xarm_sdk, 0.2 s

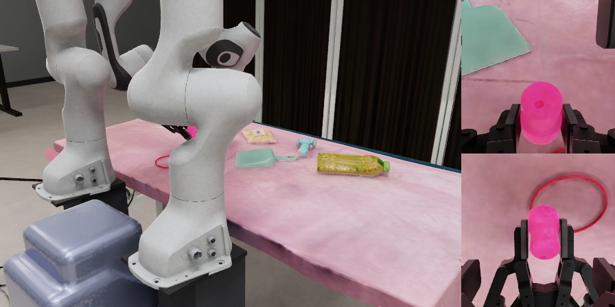R 332 154 153, -20 53 -83, -94 -33 2, 83. L 315 180 94, 24 -73 -64, -95 -32 0, 30. Camera -496 -880 517, 64 68 -35, 73 -69 -1
right.set_servo_cartesian([332.3, 154.3, 153.0, 178.8, 34.3, -71.4])
right.set_gripper_position(831)
left.set_servo_cartesian([314.7, 180.0, 94.5, 179.7, -50.2, -71.0])
left.set_gripper_position(300)

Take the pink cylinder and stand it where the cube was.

right.set_servo_cartesian([322.6, 154.9, 138.2, 179.8, 34.8, -71.2])
right.set_gripper_position(833)
left.set_servo_cartesian([314.6, 180.0, 94.5, 179.7, -50.2, -71.0])
left.set_gripper_position(0)
